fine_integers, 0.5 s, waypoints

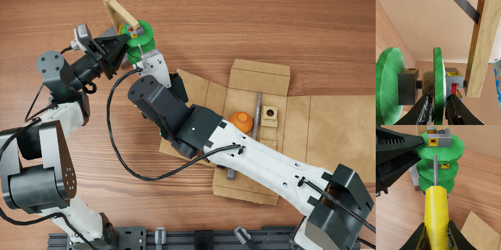R 352 109 239, 80 32 -51, 37 -93 1, 20. L 463 183 223, 65 -76 -1, 2 0 100, 9. Camera 20 2 890, 32 4 -95, -1 -100 -5
35204,10864,23893,-25372,-5005,-14476,1978,46317,18342,22286,15043,5696,5449,883

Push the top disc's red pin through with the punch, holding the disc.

35936,11467,24300,-25272,-5009,-14550,0,46664,18441,22420,15077,5384,5304,0
